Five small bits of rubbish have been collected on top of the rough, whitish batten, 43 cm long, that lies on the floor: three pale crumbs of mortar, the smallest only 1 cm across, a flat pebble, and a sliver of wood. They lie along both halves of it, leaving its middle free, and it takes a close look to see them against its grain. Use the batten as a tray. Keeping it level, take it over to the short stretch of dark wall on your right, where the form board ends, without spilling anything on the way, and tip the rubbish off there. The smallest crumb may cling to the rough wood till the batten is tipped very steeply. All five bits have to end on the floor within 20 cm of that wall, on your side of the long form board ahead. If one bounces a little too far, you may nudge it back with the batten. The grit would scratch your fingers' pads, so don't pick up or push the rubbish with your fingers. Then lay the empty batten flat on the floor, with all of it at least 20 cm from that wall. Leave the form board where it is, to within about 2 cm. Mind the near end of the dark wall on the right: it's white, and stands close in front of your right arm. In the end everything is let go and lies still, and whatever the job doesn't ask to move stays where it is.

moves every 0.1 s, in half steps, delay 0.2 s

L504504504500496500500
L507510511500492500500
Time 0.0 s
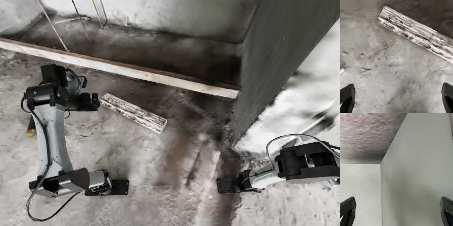C558 R649671317496556583400496498098 L413649351498587549600500503098

L516522525502480500500
L523532538504468500500
L530548550504450500500
L534560559504436500500
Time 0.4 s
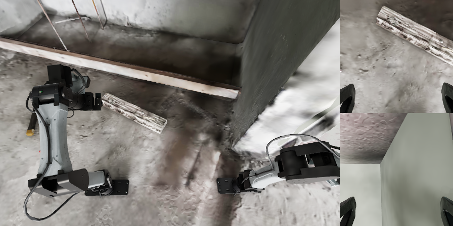C558 R649671317496556583400496498098 L417652354497587549600500506098

L535574571506422502500
L534582577506412502500
L532586579508406505500
L532588581512406507500
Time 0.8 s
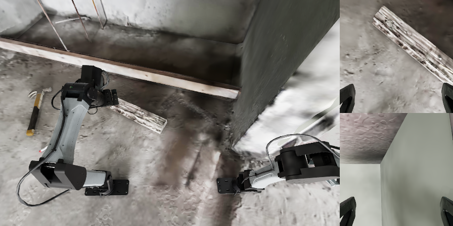C558 R649671317496556583400496498098 L426663364486587546596501528098

L530584581517408507500
L532572585523412508500
L532560585529420508500
L532562579530428506500
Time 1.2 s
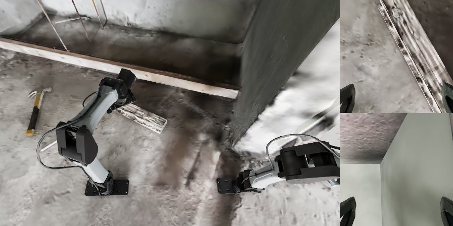C558 R649671317496556583400496498098 L435684376465588531578509562098

L523560560526444506500
L516556549522456506500
L507534535520470504500
L504518528518482503500
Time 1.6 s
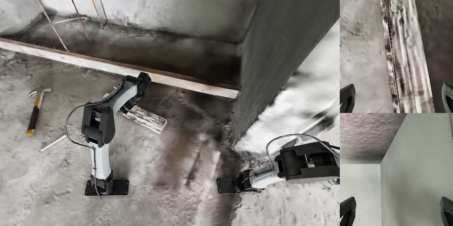C558 R649671317496556583400496498098 L440700385453585522554508584098

L504498524518490501500
L503494518512494503500
L501494512508496505500
L501494512508498505500
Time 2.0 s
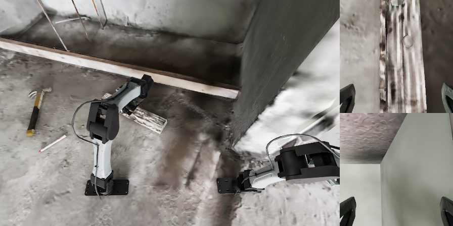C558 R649671317496556583400496498098 L441704388451584522546504589098

L501494512506498504500
L501494512506498504500
L501494512506498504500
L501490510506498502500
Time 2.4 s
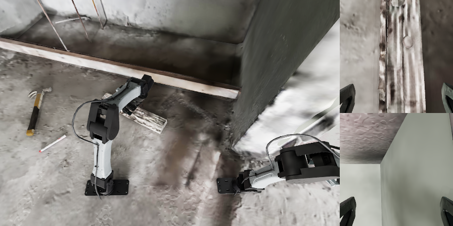C558 R649671317496556583400496498098 L441704388450584522545504589098

L501488508
L502492506
L500496502
hold
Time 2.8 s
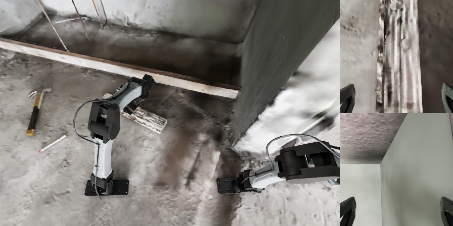C558 R649671317496556583400496498098 L441704389448582523544502590098

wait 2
L500508496
L500514494500502500500
L499534492
L497554484496504502500
L494566479492504501500
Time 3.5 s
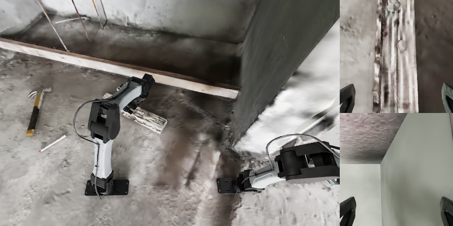C558 R649671317496556583400496498098 L442704391449582526544499590098

L494568479492504503500
L493566481492504503500
L492568479490504503500
L492562479490504503500
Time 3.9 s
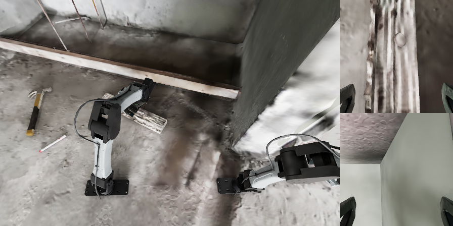C558 R649671317496556583400496498098 L442711391450582527544497590098

L494558479490504503500
L494548479490502503500
L492544479490502503500
L494532479490502503500
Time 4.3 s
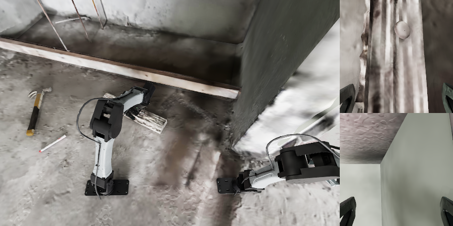C558 R649671317496556583400496498098 L442718390450582527545498589098

L494526479492502503500
L493522481492502503500
L493520481492502503500
L493520481492504503500
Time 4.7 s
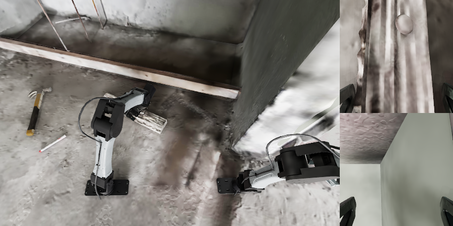C558 R649671317496556583400496498098 L442721390449582526545499590098

L493520481492504501500
L495516486494502502500
L499508492
L500504496
L498504496
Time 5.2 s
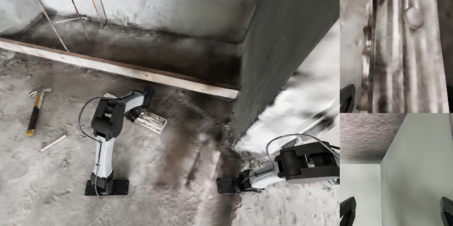C558 R649671317496556583400496498098 L441723388449582525545501589098

hold
hold
hold
hold
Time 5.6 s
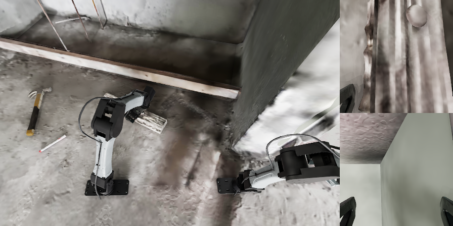C558 R649671317496556583400496498098 L441723388448582524545503589098

L502498502500500500460
L500500500500500500460
L500498500498500500460
L500498498498500500460
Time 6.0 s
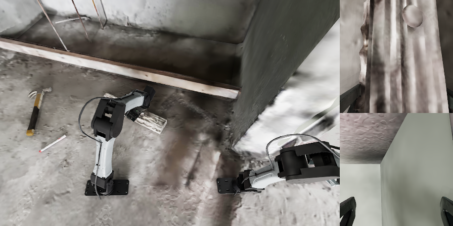C558 R649671317496556583400496498098 L441723388449582525546501589081

L500498500500500500460
L500490500
L500484500
L508464499500504500490
L516444497500506500490
L542428497502516498490
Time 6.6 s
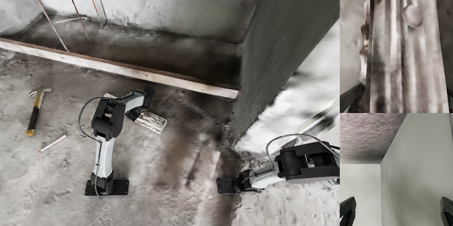C558 R649671317496556583400496498098 L441723387448582524546503589081

L568414505508526495490
L602410508515540491490
L626406508519552487490
L632410504519560487490
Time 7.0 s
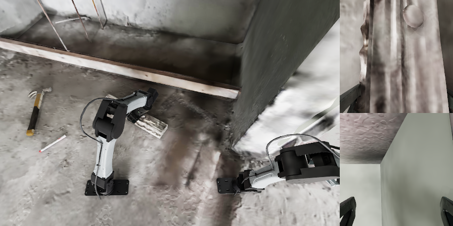C558 R649671317496556583400496498098 L445722383448583521553512584081

L622420499519562491490
L609434490514562495490
L605444488512562497490
L609444488512562497490
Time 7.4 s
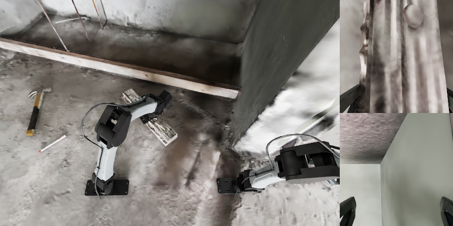C558 R649671317496556583400496498098 L467717380462585537577506563081

L613440491514562495490
L619438493515564493490
L621438493515564493490
L629440492513562493490
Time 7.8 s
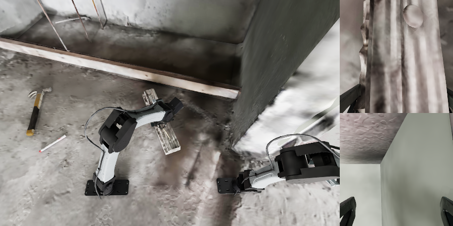C558 R649671317496556583400496498098 L488718375480586548595506529081

L641442493513562493490
L655442498513556489490
L666446505513550487490
L658448504513540487490
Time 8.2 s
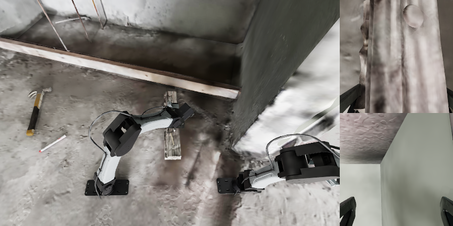C558 R649671317496556583400496498098 L506718370496586550600507496081

L650450502513532487490
L638448501511522487490
L634446500511516487490
L620446501511508485490
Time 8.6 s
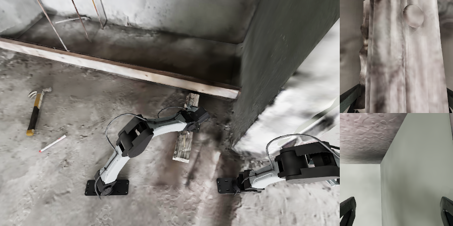C558 R649671317496556583400496498098 L528719367506586550597507477081

L608446502511504485490
L582444504511502483490
L564444509511498483490
L541442513509498483490
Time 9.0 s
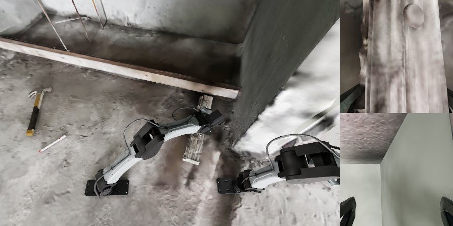C558 R649671317496556583400496498098 L542719365508586550596508471081

L533442517509496483490
L527442516511496483490
L527442514511496483490
L525442514509496483490
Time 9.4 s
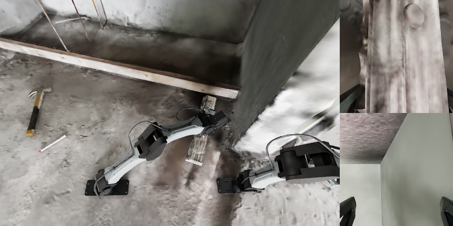C558 R649671317496556583400496498098 L545720365508586550595508471081

L525442514509496483490
L523446514509496485490
L517456511509498489490
L510468507507498492490
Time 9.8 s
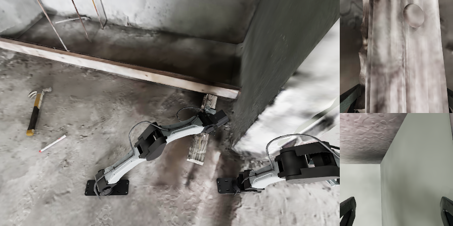C558 R649671317496556583400496498098 L546717365510586551596505471081

L504478504504498496490
L502478504
L500480506
L498486504
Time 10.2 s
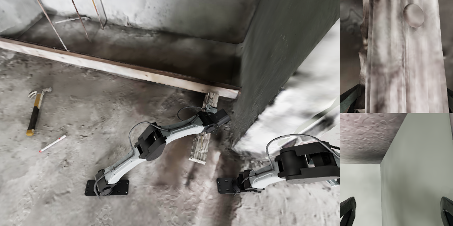C558 R649671317496556583400496498098 L548715366513584552596503472081

L498490502
L498490502
L498490500
L498490500
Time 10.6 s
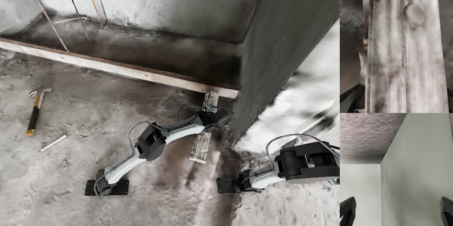C558 R649671317496556583400496498098 L548714366513584553596503473081

L498490500
L498492500
L500492500
L500492500
L500492500
L500492500
L500496500
hold
L500504500
L500506500
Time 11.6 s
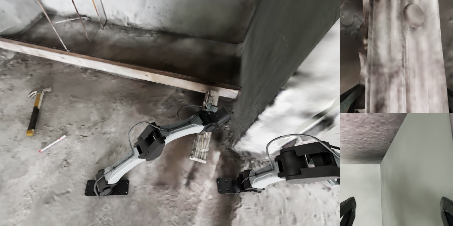C558 R649671317496556583400496498098 L548712366514583554596502473081

L500506500
L506506498500500498490
L510506497498500496490
L527508492497500488490
L543510487493500481490
L566512479490502471490
L580520472487504465490
L587532467483504461490
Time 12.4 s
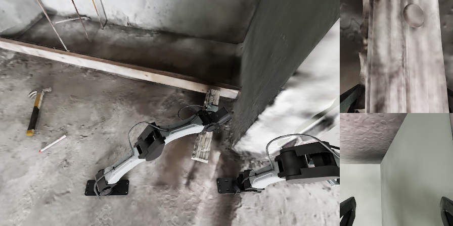C558 R649671317496556583400496498098 L552710366519582554596495474081

L581544464479504462490
L567552467477504466490
L553562468474504470490
L534574471474506476490
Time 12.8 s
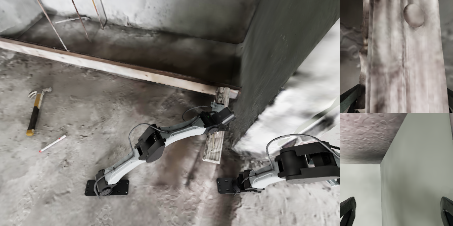C558 R649671317496556583400496498098 L564705364538576553592473473081

L521578467473506480490
L512562471476508478490
L510534477478506474490
L510508479480508470490
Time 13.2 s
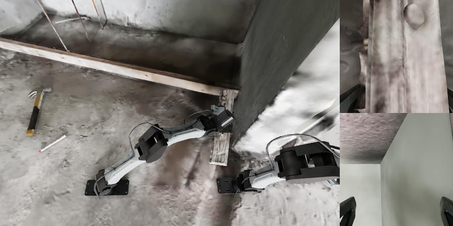C558 R649671317496556583400496498098 L571711362550572549587457476081

L509490485482506469490
L505488488482506469490
L501496492482506471490
L497508492482506473490
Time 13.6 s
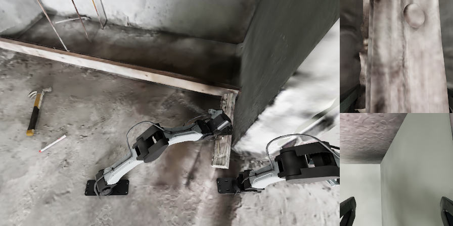C558 R649671317496556583400496498098 L573712360562565545578441478081

L497514490482508473490
L497516486480508472490
L497512486480510472490
L497508486482510473490
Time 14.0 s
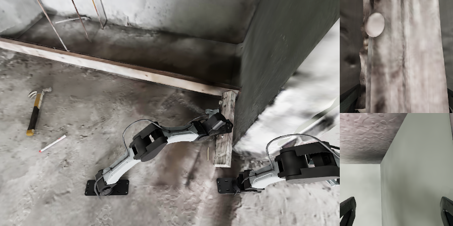C558 R649671317496556583400496498098 L574711361570557544569430481081

L499504486482510471490
L499502486482510471490
L497502484482512471490
L497500484480512468490
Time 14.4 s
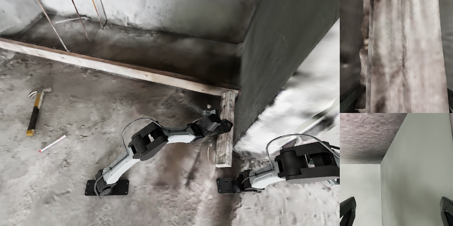C558 R649671317496556583400496498098 L574711361578547542557419484081

L495500484481512466490
L495496484481512464490
L495496484479512462490
L495498482477514460490
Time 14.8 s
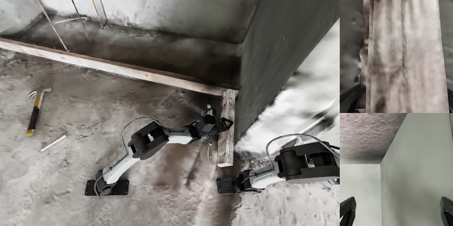C558 R649671317496556583400496498098 L575706361587529540537408488081

L495502482475514458490
L493520481475516466490
L491544483474516474490
L491572485477514486490
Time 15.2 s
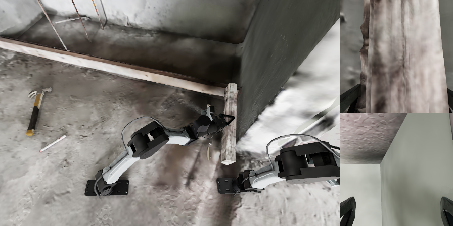C558 R649671317496556583400496498098 L576694361592507539511401491081

L493590487480514496490
L493602487483514507490
L493600487487512511490
L493590487491512511490
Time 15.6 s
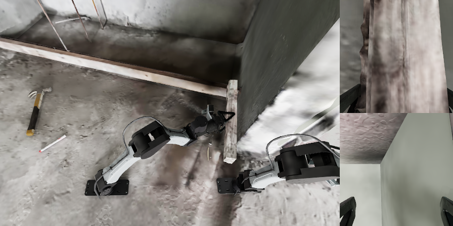C558 R649671317496556583400496498098 L576690361592494538495400497081

L493586487493512512490
L493586487493512512490
L495580490493510512490
L497558490495508510490
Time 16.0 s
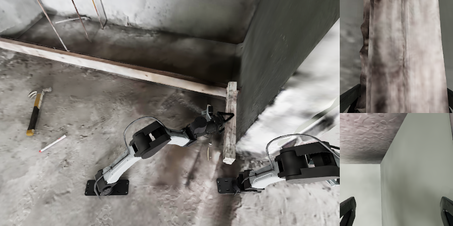C558 R649671317496556583400496498098 L576692360593495537495400499081

L501520492500506504490
L502490496
L502482500
L502482502
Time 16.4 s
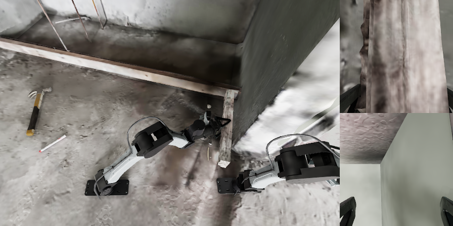C558 R649671317496556583400496498098 L575703359594502533501400503081

L502484504
L502484504
L502484504
L502484504
L502484502
L502484502
L502486502
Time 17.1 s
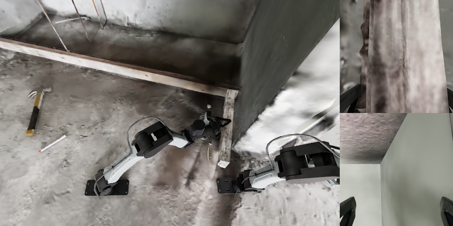C558 R649671317496556583400496498098 L575703359595502532501400503081

L502486502
L502486502
L502486502
L502486502
L502486502
L502488500
L502488500
L496488502502500500490
L492488501502500504490
L476490504505500516490
L461490505508500527490
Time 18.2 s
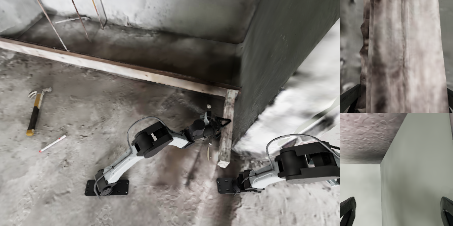C558 R649671317496556583400496498098 L575703359595502532501400502081

L437494505513500541490
L422506500516502551490
L410518495519504560490
L406524493521506564490
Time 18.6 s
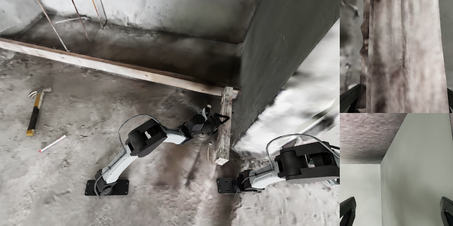C558 R649671317496556583400496498098 L569699361593515535517401499081

L402528492523506568490
L400530494525506568490
L398534498525506568490
L394540502525504570490
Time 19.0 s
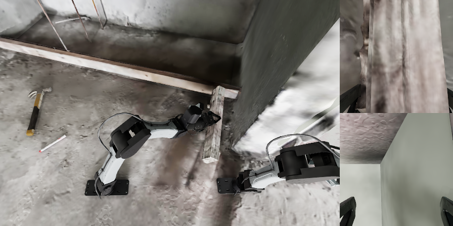C558 R649671317496556583400496498098 L555698362583543535549413491081

L389546504525502572490
L389546506525502572490
L387544509527502572490
L387540513527502572490
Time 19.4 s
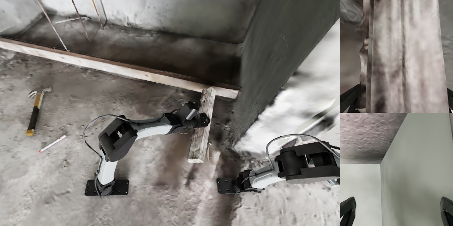C558 R649671317496556583400496498098 L538701361561569539578441480081

L384546517527500572490
L380552517525500572490
L388564515521498564490
L391578510515498559490
